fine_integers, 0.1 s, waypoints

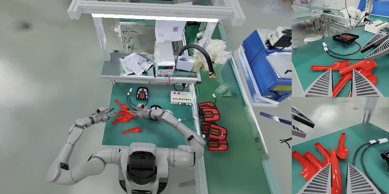R 471 119 71, 38 68 -63, 87 -50 -1, 35. L 441 272 110, 63 -55 -54, -66 -75 0, 45. Camera -165 -12 1384, 51 2 -86, 5 -100 1
47086,11926,7087,-21675,-12403,-10204,3511,44100,27209,10968,23361,-8779,12731,4468

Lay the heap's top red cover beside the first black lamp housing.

47949,14575,7287,-20889,-13460,-9912,3576,41000,29050,10568,22726,-9478,12482,4550
